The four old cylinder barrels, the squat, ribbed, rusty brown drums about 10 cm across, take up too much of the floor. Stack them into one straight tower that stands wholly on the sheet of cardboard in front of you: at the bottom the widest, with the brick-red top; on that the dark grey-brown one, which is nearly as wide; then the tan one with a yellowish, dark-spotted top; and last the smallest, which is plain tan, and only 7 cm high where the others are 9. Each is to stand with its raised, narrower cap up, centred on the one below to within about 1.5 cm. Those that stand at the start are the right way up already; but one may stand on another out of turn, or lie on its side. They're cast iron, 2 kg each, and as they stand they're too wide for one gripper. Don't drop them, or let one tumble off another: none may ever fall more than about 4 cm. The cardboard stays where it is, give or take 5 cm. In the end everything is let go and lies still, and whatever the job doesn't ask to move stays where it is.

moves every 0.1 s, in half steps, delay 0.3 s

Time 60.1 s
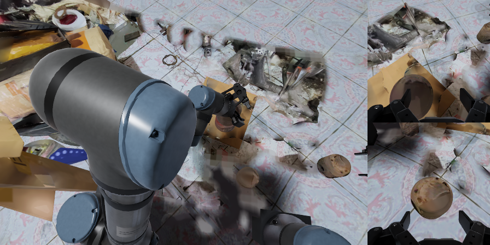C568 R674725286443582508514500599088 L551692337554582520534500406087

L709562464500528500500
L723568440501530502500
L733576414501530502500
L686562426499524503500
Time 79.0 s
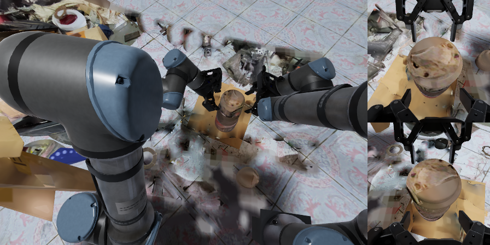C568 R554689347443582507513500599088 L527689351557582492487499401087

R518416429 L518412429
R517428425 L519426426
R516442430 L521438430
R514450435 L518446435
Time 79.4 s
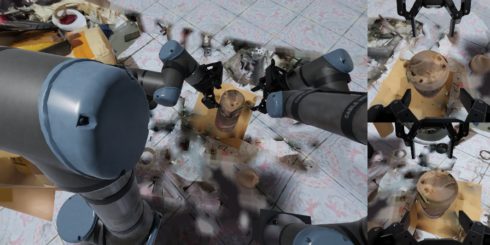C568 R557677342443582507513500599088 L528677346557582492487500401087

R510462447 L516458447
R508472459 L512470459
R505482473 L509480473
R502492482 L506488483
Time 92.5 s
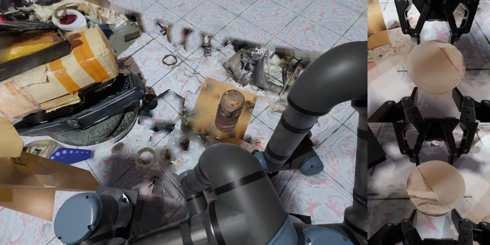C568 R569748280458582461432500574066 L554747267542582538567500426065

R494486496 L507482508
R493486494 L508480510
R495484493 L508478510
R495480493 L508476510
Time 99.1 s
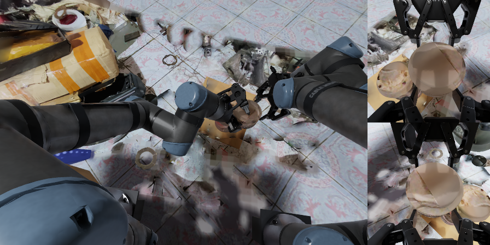C568 R556670327446582483471501596066 L539669323554583516530499404066

R479494546501506502500 L494494552501506497500
R480494544499506503500 L495492549501506497500
R480494544 L495494549501506497500
R480494544 L495494549501506497500
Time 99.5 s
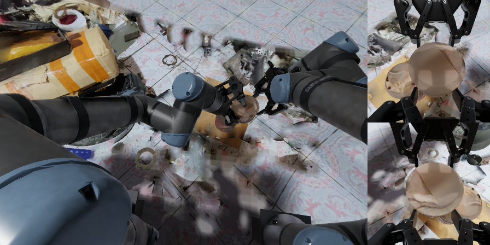C568 R555670333446583484473501596066 L537669328554583515527499404066

R478494545499504503500 L495494549501506497500
R478494545 L495496549501506497500
R478494545501504502500 L495496549501506497500
R476494545 L493496550501506497500
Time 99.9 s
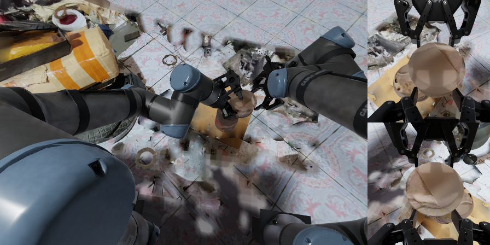C568 R554670338446583485475501597066 L536669334554583514525499403066

R477494547501504504500 L493496550
R476494545 L494496547
R478498545 L494498547
R478500543 L494500547
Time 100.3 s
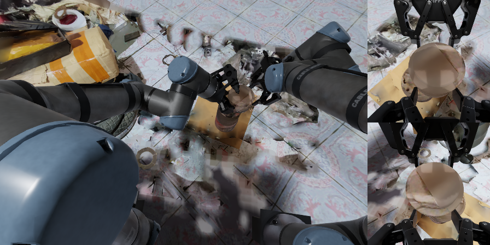C568 R552670343446583486477501597066 L535669340555583513523499403066

R480510537 L496510540
R480518533 L498520535
R483522523 L501524525
R486524514 L502524516
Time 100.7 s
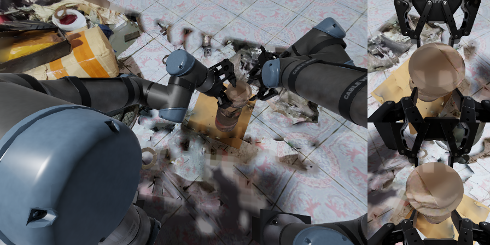C568 R551671349445583487478501597066 L533670345555583512523499403066

R488520509 L504522511
R489516504 L505518507
R490512502 L506512504
R492508501 L503510501
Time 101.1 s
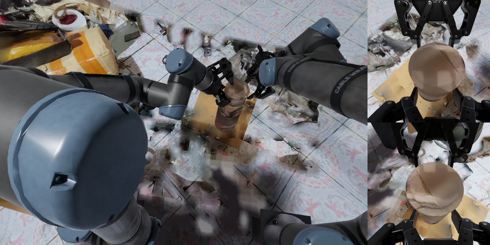C568 R550674351445583487478501598066 L533673347555583512523499403066

R494506500 L502506499
R496506500 L500504500
R503504501499502503522 L493506498501502497522
R511502502499502503522 L488506496501502497522
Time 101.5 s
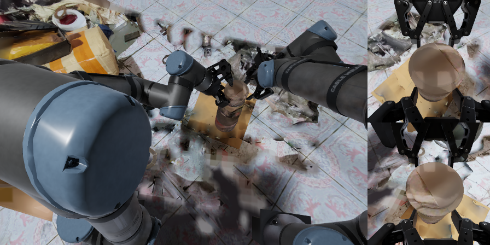C568 R550676351445583487478500598066 L532675348555583512523499403066

R520490503498502501522 L481494494502502499522
R527474505500502500522 L476480494500502500522
R528450507500500500515 L474458493500502500510
R531428508 L472436493
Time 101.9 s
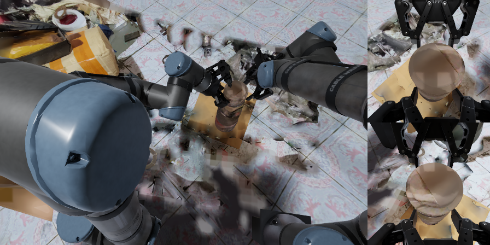C568 R550676351444582487478500598073 L532675348556582512522500402077

R524412508 L476422494
R517404506 L483412496
R510406503 L490414497
R505410502 L497414499
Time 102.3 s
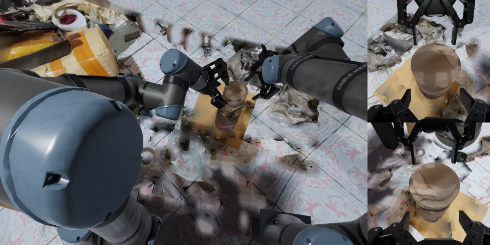C568 R553672352444582487478501598088 L529671347556582512521500402087

R501422502 L500428500
R500434500 L503438501
R500452500 L503458501
R498468501 L503474501
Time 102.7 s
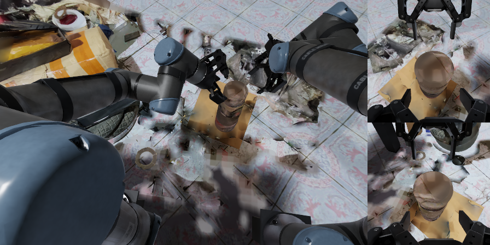C568 R555660352444582487478501598088 L528659347556582512521500402087

R498482501 L502488499
R498490501 L502496499
R500500500 L500500500
L500500500
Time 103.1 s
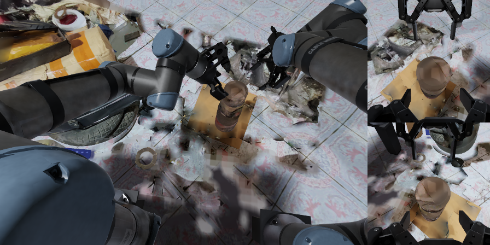C568 R555656352444582487478501598088 L528654347556582512521500402087

hold
hold
hold
hold
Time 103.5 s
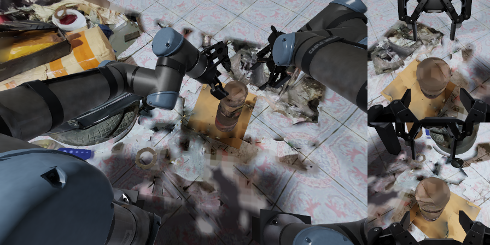C568 R555656352444582487478501598088 L528654347556582512521500402087

hold
hold
hold
hold
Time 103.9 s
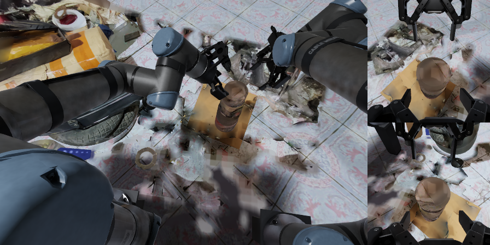C568 R555656352444582487478500598088 L528654347556582512521500402087

hold
hold
hold
hold
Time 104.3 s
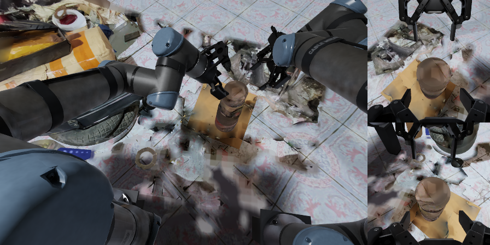C568 R555656352444582487478501598088 L528654347556582512521500402087

hold
hold
hold
hold
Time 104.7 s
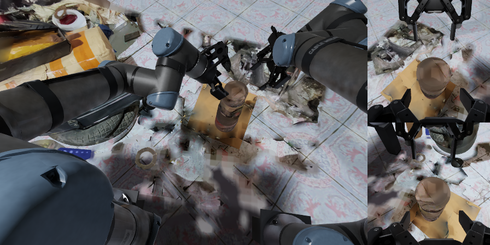C568 R555656352444582487478501598088 L528654347556582512521500402087

done
